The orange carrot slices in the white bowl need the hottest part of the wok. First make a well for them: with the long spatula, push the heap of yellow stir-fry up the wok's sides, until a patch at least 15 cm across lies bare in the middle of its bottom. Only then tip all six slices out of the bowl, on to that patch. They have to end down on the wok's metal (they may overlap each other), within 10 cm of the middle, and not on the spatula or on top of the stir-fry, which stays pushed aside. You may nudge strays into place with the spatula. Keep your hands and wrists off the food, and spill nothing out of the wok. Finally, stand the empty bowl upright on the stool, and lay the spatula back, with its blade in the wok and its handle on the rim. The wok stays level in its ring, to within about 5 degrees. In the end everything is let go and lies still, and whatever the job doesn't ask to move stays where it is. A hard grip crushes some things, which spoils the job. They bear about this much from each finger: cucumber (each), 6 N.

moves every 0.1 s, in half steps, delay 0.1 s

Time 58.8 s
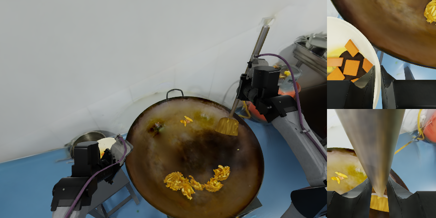C547 R581624391510534593599504488021 L455658321533568566577521440007

L479450511519488510494
L485448510521496510494
L487446510523498509494
L491450507521500508494
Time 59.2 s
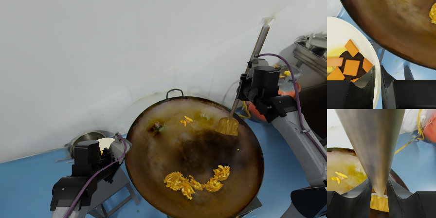C547 R581624391510534593599504488021 L453657322528568568580523444007

L493462505517500506494
L496476504513502505494
L498490504506502503494
L500496504
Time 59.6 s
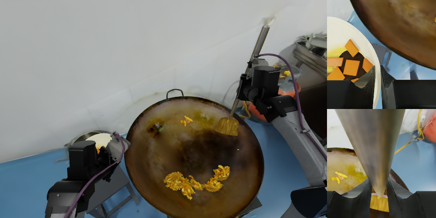C547 R581624391510534593599504488021 L452653322526563573579529446007

hold
hold
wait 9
L528490499490498497494
L556480499479498496494
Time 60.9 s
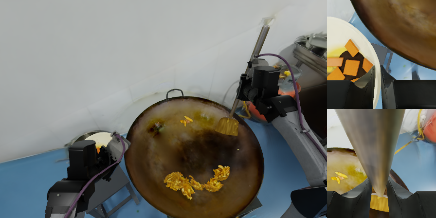C547 R581624391510534593599504488021 L453652323526564572578530445007

L572470498471492491494
L540486497477482493494
L532492500475474493494
L538488496473474493494
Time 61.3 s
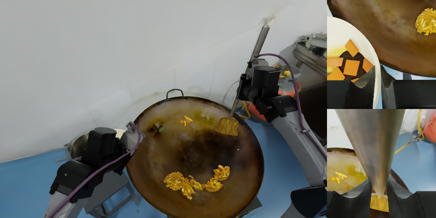C547 R581624391510534593599504488021 L466647323532571563576520438007

L557476501471476489494
L536488502479478492494
L536492502479476490494
L542490499475476489494
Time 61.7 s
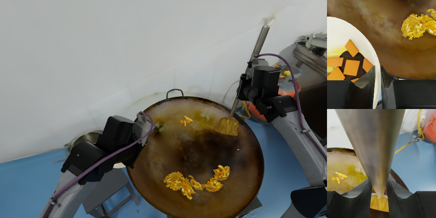C547 R581624391510534593599504488021 L476642324533576556579510440007

L559484503472478485494
L569488506470478483494
L573494504468478482494
L571498502466480482494
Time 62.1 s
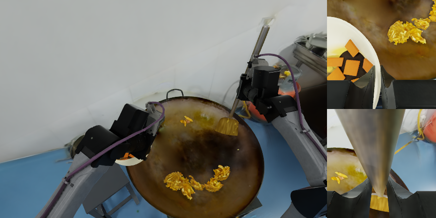C547 R581624391510534593599504488021 L489636327536579550583498444007

L572506500463480478494
L576512499461482476494
L572514496461484476494
L574520497459486475494
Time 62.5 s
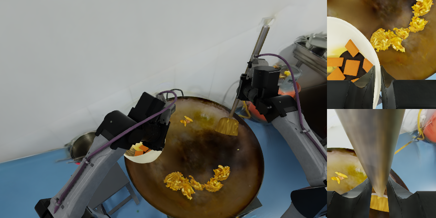C547 R581624391510534593599504488021 L501635331542580543584482449007

L578526497457486473494
L570526496459488475494
L574532497459488473494
L576536499456488469494
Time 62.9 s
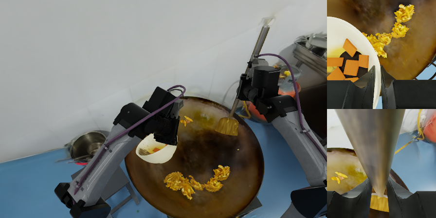C547 R581624391510534593599504488021 L512637335549580535584467457007

L566534494459490473494
L562550493451490474494
L560568493444490472494
L551566492449492476494
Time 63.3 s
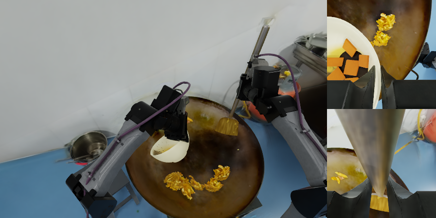C547 R581624391510534593599504488021 L524639339562573530578450461007

L547576490443492477494
L546578497442492473494
L538566496447492474494
L531576492441494475494
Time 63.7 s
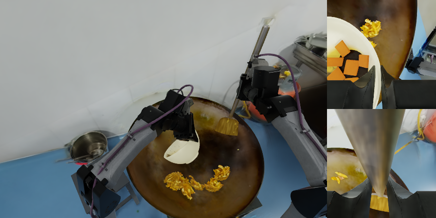C547 R581624391510534593599504488021 L533647344570567524571437469007

L533580492438494469494
L527566489442496473494
L522576485436498473494
L523578487434500468494
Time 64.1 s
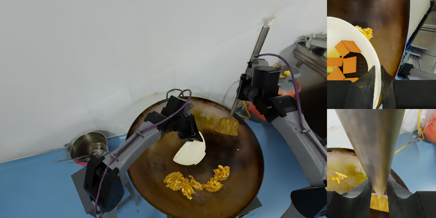C547 R581624391510534593599504488021 L539657348578560518562425479007

L516560484440500473494
L506568479432502474494
L506564483434502468494
L505562489433504464494
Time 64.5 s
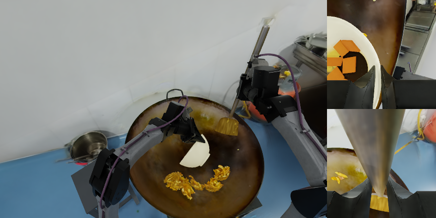C547 R581624391510534593599504488021 L544664354588546514548413486007

L492568485426506468494
L480562480424508471494
L472550481426510468494
L459536481426510468494
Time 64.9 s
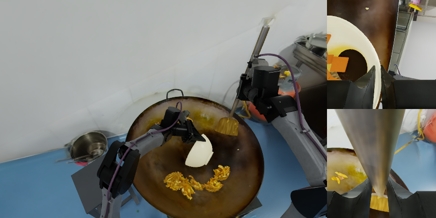C547 R581624391510534593599504488021 L545672360595531510531405498007

L452530482424512469494
L447530478424514473494
L449532476425516479494
L453534473428518486494
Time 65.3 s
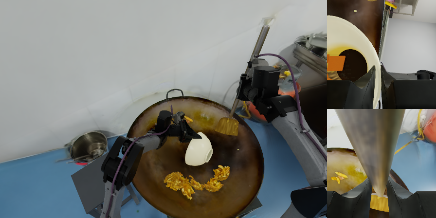C547 R581624391510534593599504488021 L540673364599512507512401507007

L462530470435516494494
L464530472439514495494
L467530476445512496494
L466534484443512497494
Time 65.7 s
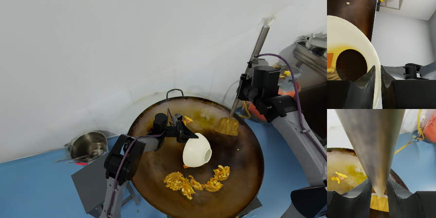C547 R581624391510534593599504488021 L538672364600504502504401515007

L464542488443510499494
L463542490441510499494
L467540490444508501494
L473538489446506504494
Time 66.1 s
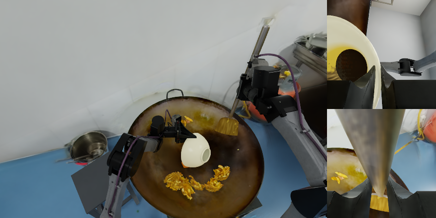C547 R581624391510534593599504488021 L535673364600498499498402520007

L479536488449506508494
L480534488455504509494
L481534490459504509494
L481534490461504509494
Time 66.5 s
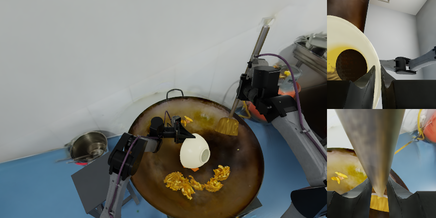C547 R581624391510534593599504488021 L535674364600497498498403524007

L481534490461502509494
L483528492464502506494
L489516495472502505494
L496506498482502502494
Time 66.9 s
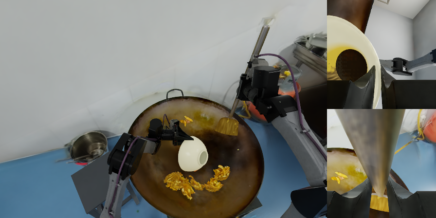C547 R581624391510534593599504488021 L532678363600500497501407536007

L500500498490502501494
hold
hold
hold
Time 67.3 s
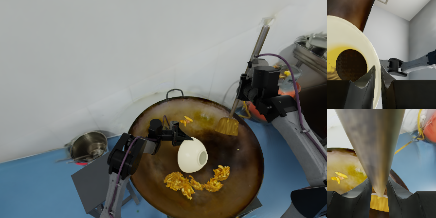C547 R581624391510534593599504488021 L532678363600501497502409541007

hold
hold
L485476492513502511494
L468448486526504519494
L455404475557508520494
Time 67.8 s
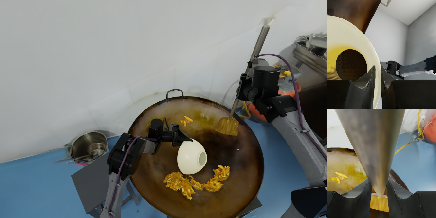C547 R581624391510534593599504488021 L531685363599512496512418556007

L450350472590516512494
L470358481592518497494
L472366483596522497494
L465386476578520509494
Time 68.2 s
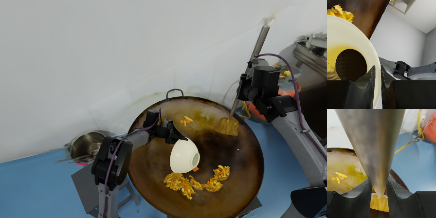C547 R581624391510534593599504488021 L524671360597525496525410536007

L454388467578522513494
L451372474592526509494
L443374475596526509494
L434386471592528509494
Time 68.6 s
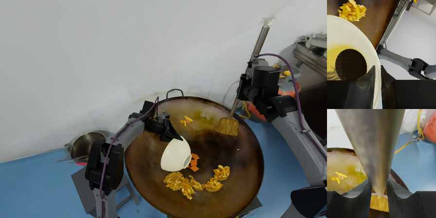C547 R581624391510534593599504488021 L516663355590543494543412518007

L430402468586526512494
L430412468582526515494
L430418468581526517494
L428420466577526517494
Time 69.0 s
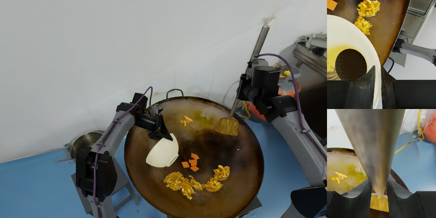C547 R581624391510534593599504488021 L504656349582557499556418491007

L428424466575526519494
L426428468573526522494
L426434468573524524494
L424438469571524524494
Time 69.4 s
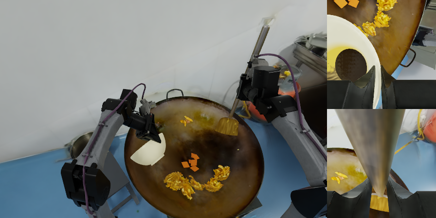C547 R581624391510534593599504488021 L491650344574567507566432468007

L422444467570524526494
L419452465566524529494
L424460471564524529494
L430472472556524528494
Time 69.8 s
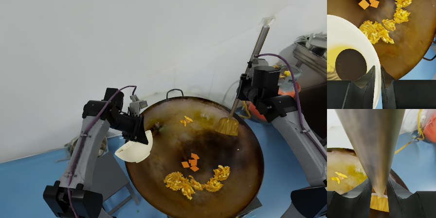C547 R581624391510534593599504488021 L479644339565573522571452449007

L441480475547522527494
L462486482535520520494
L468486486532520518494
L470486487530518515494
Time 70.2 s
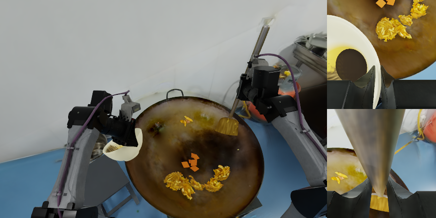C547 R581624391510534593599504488021 L472643336559575529573465441007

L470486485530518515494
L472484485530516515494
L476482487528516515494
L479482488526516515494
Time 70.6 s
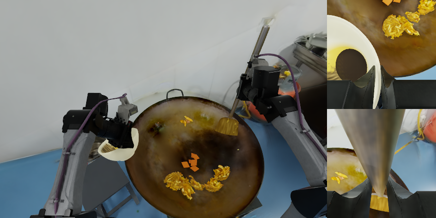C547 R581624391510534593599504488021 L468643335556576533574472438007

L479484490526516515494
L477484489526516513494
L481484490523516511494
L489484493521516510494
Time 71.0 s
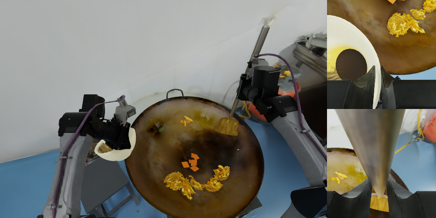C547 R581624391510534593599504488021 L465643334554576535574477437007

L495486495519516510494
L495486495519514508494
L495486495519514508494
L497484494519514508494
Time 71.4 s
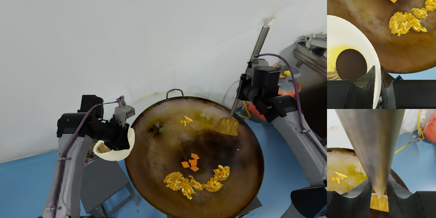C547 R581624391510534593599504488021 L465643334554576535573478435007

L498484496517512506494
L498490500513510507494
L498496504509508505494
L498498504504504504494
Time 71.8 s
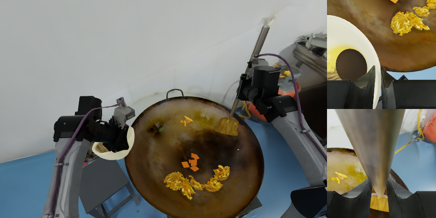C547 R581624391510534593599504488021 L464642333554575538571484431007

L500498504
L500496504
L500498504
L500496504
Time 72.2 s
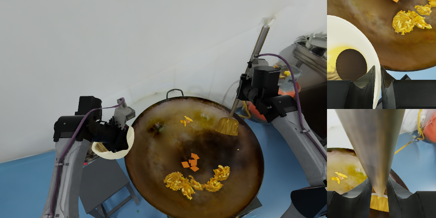C547 R581624391510534593599504488021 L464642333553576538570485430007

L500496502
L500496504
L500496504
L500496502
L476514505504500502494
L453534508506500503494
L434552506507502505494
L451550496502506504494
L457546493504510502494
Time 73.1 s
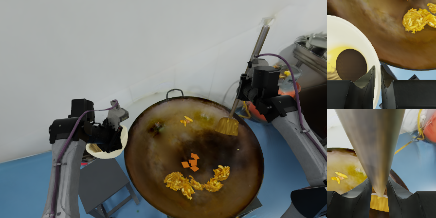C547 R581624391510534593599504488021 L454647335549577541573489433007

L453546497508512501494
L443554497510510501494
L459544497508512501494
R492518497495506507490 L463546496508512501494
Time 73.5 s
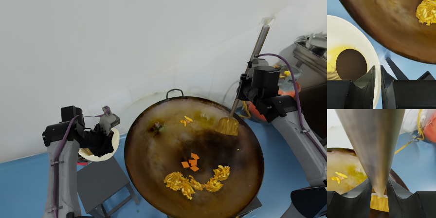C547 R581624391510534593599504488021 L444654335547577544573494432007

R483538496487510514490 L462550498510512499494
R477554495482514520490 L451564498508510499494
R480548500486512518490 L467550496506510497494
R480548502488516520490 L480560498506512497494
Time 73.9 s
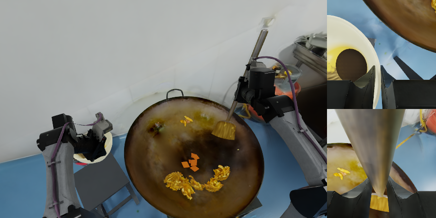C547 R578630390511542590598509484021 L435661336544577547573500431007

R480548498486518520490 L486574504507512495494
R475558497482520522490 L484590500505510495494
R480548500486516518490 L493570493501508494494
R480542502488516520490 L495570495503508494494
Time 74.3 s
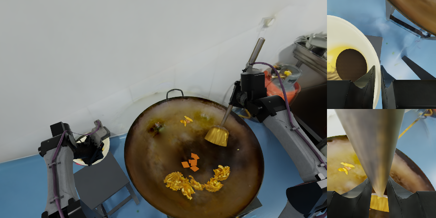C547 R575638389513551585596515476021 L430672337543576549571505429007

R480538500490518521490 L492578499505508495494
R476542499489518523490 L490592497505508495494
R480536500490516519490 L499576490501506492494
R480542500488516518490 L499578492501508492494
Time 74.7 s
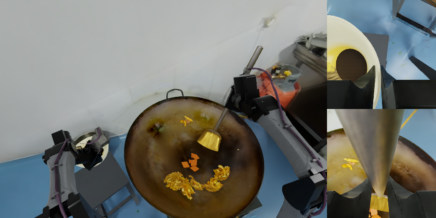C547 R572645388514557581592522468021 L426683338541575551570510429007

R478544501486518520490 L498580496503508494494
R472550499484518522490 L492592497505508493494
R476538501490516519490 L503576490501506490494
R476536501490516519490 L505578487501506490494
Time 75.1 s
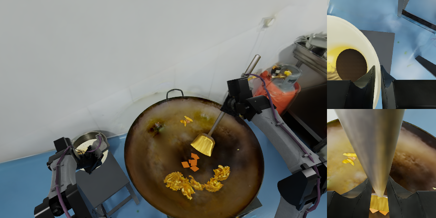C547 R569652388515565575587527459021 L422694339540575553569514429007

R473540497486516522490 L501580494505508493494
R469554496483516524490 L495592495507508493494
R472544499486512520490 L506576485503508490494
R471544497486512520490 L508576485501508490494
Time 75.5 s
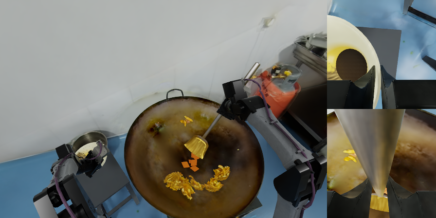C547 R566659387514571569581531451021 L418706340538574555568517429007

R469546496486514522490 L505578491505508493494
R467554496483516524490 L497590494509508495494
R471548493484514518490 L510574483503506490494
R471554493482514518490 L514576480503506488494
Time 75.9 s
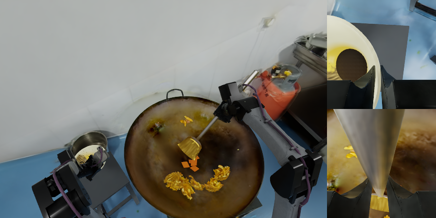C547 R563665386512577562574535443021 L413717341536574557567522429007

R469552494484514520490 L509578489505508491494
R467554494483516524490 L501588492509508493494
R473548493484514518490 L514572482505508489494
R473556489480514518490 L518572480503508490494
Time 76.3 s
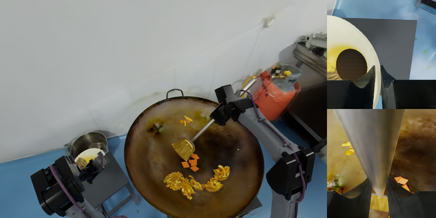C547 R560671386508581557566538436021 L409729342534573559566526429007

R472564487478514521490 L514574486507508491494
R468568488478514523490 L507586491509508493494
R474558487482512518490 L516568482505508489494
R474570483478514519490 L520568484505508489494
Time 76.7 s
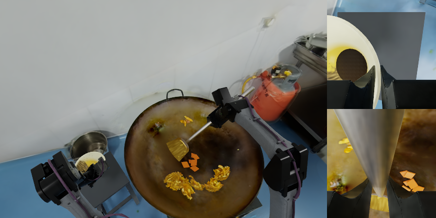C547 R556677386504586552558540429021 L406742342534573560565528429007

R470582481472516521490 L509568495509508493494
R467588480470516522490 L506568499511508493494
R469596479472516521490 L515566492507508491494
R473592479474514519490 L521554493507508489494
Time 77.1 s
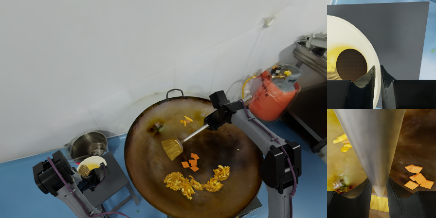C547 R552686385498590544549539422021 L404753342533572560564529429007

R477584478476512517490 L524544497509508491494
R483566478479508512490 L524526497509506491494
R491562479485506508490 L526522495507506489494
R496558480488504503490 L526522495507506489494
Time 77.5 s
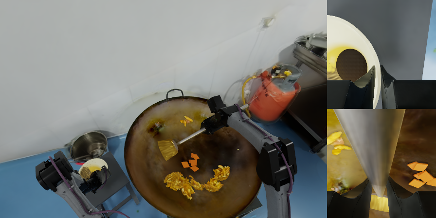C547 R549693385494591540542539418021 L404759342533572561563530429007

R500556480488502501490 L526522495507506489494
R500552480488500501490 L527520491507506487494
R500550480488500501490 L529518491507506487494
R500552480486500500490 L527516493507506489494
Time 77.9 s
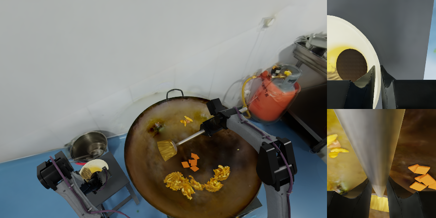C547 R549697385493591540541539418021 L404763342534572561563530429007

R502552480486500500490 L527514493507506489494
R502552480488500499490 L527514493507506489494
R502548480488500499490 L529512493507504489494
R501542478488500499490 L529512489505504489494
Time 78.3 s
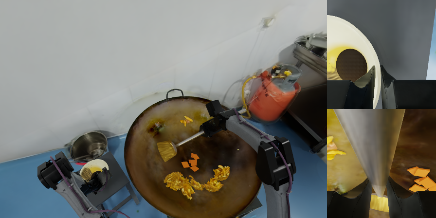C547 R549699385493592539541539417021 L403764343533571562563532429007

R502536480488500499490 L533510486501504488494
R502534480488500499490 L532508484501504488494
R502534480488500499490 L532510484501504488494
R502534480488500499490 L532508484501504488494
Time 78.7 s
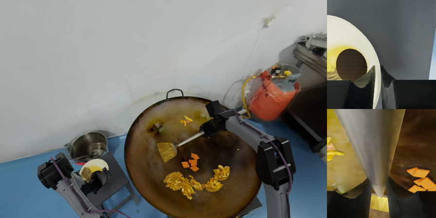C547 R549700385493592539541538417021 L403764343533571563563533429007

R502532482490500499490 L532508484501504488494
R500522486492500501490 L531508486499504488494
R501520488492502501490 L529508487499502488494
R499518488492502503490 L527508487497502490494
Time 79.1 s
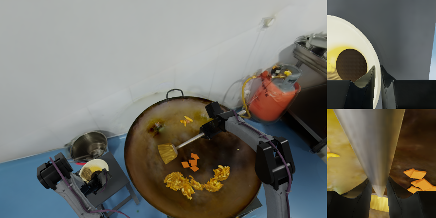C547 R549702384494592538542537417021 L403764343535569564563534430007

R499516490494502503490 L525506487497500490494
R499516490494502503490 L521506488495500493494
R497512490493502505490 L517506490495500493494
R495510491493502507490 L513506492497500494494
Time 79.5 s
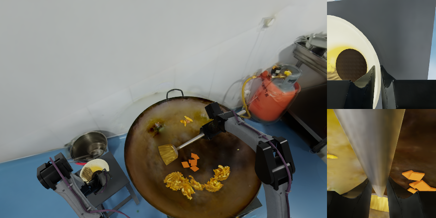C547 R550703384496592538543536417021 L404764343536568564562534429007

R491508491495502507490 L511504493
R489508493495502507490 L511504493
R491508491495502507490 L511504495
R493508493495502507490 L509504495
R493508493495502507490 L507504495
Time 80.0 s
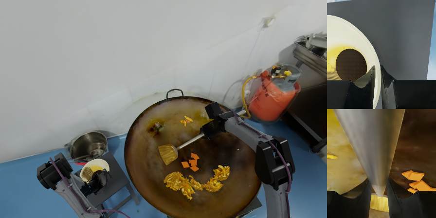C547 R550703384496592538543536417021 L405764343536568564562533429007

R491508493495502505490 L507504495
R491508493495502507490 L507504495
R491506495495502507490 L507504495
R491506493495502507490 L505504495
R489506493495502507490 L505504495
R491506493495502507490 L505504495
R491506495495502507490 L505504495
R491506495495502507490 L505504495
R491506495495502507490 L505504495
R491506493495502507490 L505506495
R489506493495502507490 L505510495
R489506493495502507525 L505510495498500498524
R491506493495502507525 L505510495498500498524
R493506495496502504521 L498506498496498500518
R502510498 L476496505497496508500
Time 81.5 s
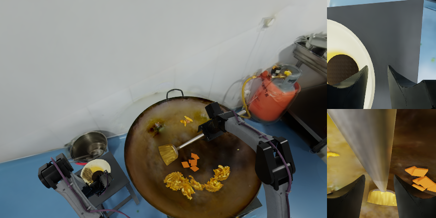C547 R548702383491593537538537415045 L409766341542566563563529428031

R508514497499494492500 L469496508497496512500
R512516497499492490500 L467496508499496512500
R512516499501492488500 L467496508499496512500
R512516499501492488500 L470496505497496512500
